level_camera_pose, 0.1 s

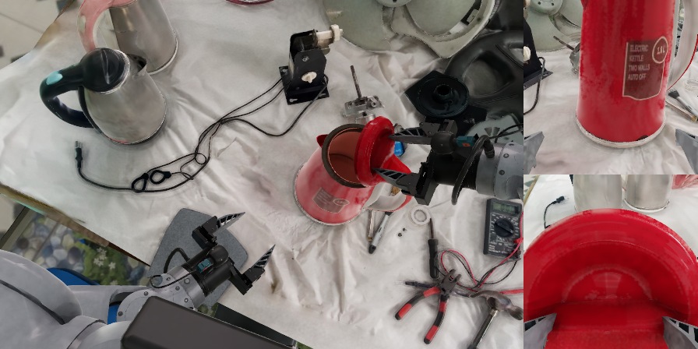R 207 658 254, -73 57 37, 45 0 89, 60. L -12 785 144, 68 35 64, 69 0 -73, 82. Camera 942, 0 95 31, 100 0 0
R552664313427557537545500589060 L497696286568535564569500427082

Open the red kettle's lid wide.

R554665312421542545550500587054 L497696286568535564569499427083
